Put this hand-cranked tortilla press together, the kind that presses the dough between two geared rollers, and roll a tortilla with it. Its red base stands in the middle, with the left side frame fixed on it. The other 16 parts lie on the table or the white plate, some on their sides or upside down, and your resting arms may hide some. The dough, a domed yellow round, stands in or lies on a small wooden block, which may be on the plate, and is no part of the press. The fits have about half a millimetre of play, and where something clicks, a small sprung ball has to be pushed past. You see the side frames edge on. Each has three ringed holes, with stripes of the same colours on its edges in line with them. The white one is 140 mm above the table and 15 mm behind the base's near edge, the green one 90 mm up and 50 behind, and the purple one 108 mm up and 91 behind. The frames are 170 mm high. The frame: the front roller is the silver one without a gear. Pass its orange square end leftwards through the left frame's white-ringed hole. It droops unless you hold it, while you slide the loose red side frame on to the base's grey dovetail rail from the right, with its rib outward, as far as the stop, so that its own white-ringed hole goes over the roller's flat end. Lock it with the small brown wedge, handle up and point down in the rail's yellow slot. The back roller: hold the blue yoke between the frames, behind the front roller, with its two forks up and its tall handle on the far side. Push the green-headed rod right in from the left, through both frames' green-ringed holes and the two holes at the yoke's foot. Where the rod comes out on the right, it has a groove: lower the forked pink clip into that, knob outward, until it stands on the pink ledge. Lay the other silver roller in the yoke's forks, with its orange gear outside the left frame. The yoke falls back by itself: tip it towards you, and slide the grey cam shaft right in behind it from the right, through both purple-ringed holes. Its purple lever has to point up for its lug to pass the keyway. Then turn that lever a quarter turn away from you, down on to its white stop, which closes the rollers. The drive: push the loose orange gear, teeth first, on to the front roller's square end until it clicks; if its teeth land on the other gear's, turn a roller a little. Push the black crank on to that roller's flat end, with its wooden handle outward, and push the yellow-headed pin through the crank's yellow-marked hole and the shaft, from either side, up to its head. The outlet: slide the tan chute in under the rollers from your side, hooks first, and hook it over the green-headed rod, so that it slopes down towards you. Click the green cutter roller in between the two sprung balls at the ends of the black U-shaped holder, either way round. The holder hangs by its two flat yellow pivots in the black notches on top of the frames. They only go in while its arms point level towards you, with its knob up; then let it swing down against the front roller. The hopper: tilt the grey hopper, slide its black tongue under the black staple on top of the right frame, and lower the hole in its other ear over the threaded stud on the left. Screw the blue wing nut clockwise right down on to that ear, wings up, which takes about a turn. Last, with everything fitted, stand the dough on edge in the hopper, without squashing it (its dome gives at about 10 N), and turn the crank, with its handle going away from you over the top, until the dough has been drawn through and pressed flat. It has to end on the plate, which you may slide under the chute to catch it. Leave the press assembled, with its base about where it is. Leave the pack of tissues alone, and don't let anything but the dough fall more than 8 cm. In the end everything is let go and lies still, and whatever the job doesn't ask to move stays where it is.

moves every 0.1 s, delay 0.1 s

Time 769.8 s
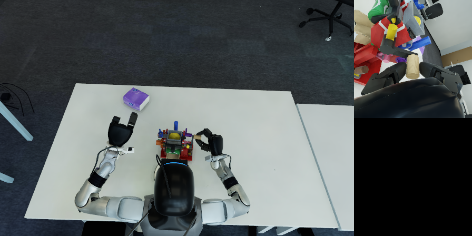C556 R529722376419524553507414550018e566725303 L455685372514541590556422527068e420707301

R501520505
R501523502
R501526499
R500526495
R500529492497500499490
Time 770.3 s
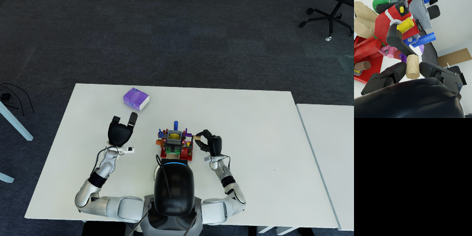C556 R529728377419522554508412548018e564728305 L455685372514541590556422527068e420707301

R499527488497500499490
R498522486
R498521482
R497519480
R497512480
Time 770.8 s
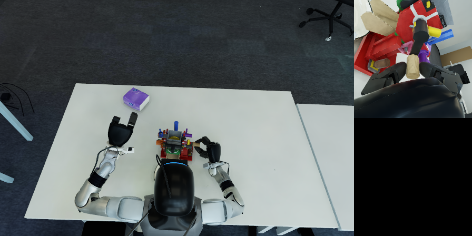C556 R528737371419524554508414550018e563730301 L455685372514541590556422527068e420707301

R497507480
R497503480
R497500480
R497496480
R498494480
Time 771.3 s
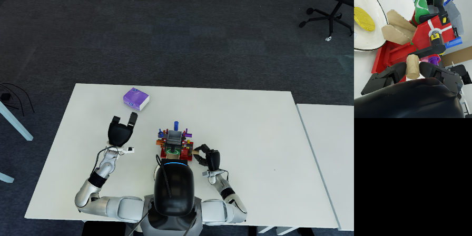C556 R527739363419524553507414550018e565730294 L455685372514541590556422527068e420707301

R498490482
R498487484
R499485486
R499483488
R499482491
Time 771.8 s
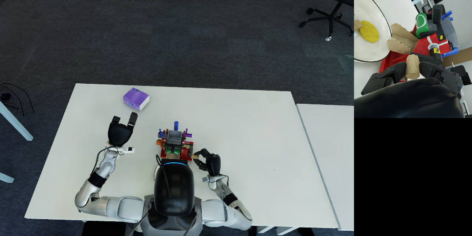C556 R526733356419525553506413549018e568727288 L455685372514541590556422527068e420707301

R499480493499500501490
R500479496
R500478499e503496495
R501480503e501498498
R502481506
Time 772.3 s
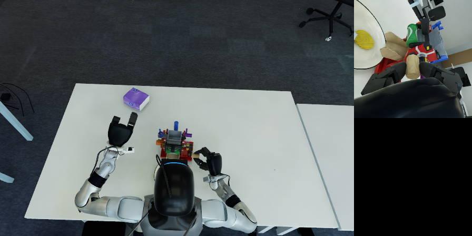C556 R526725355419525553505413549018e570725286 L455685372514541590556422527068e420707301

R502489504
R502496502
hold
hold
hold
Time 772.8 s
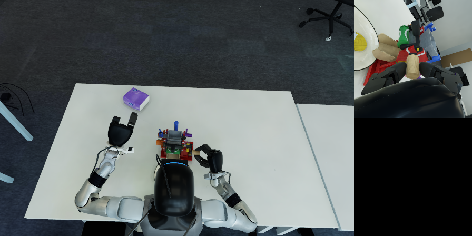C556 R526722356419525553506413549018e570724287 L455685372514541590556422527068e420707301

R501495504
R501490507
R502487512
R502489515
R502492516
R503496515
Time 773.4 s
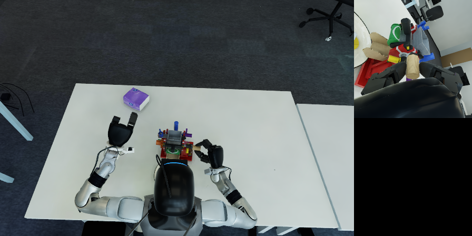C556 R527717361419525553506413550018e571724290 L455685372514541590556422527068e420707301

R503498513
R502499508
R501501506
R501501507
R501501509
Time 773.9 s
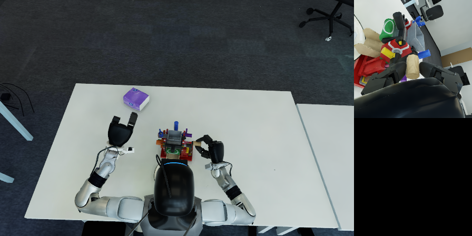C556 R527716365419525553506413550018e570724294 L455685372514541590556422527068e420707301

R501502509
R501502508
R501502505500501501528
R500501503500501501528
R500501501500500501520
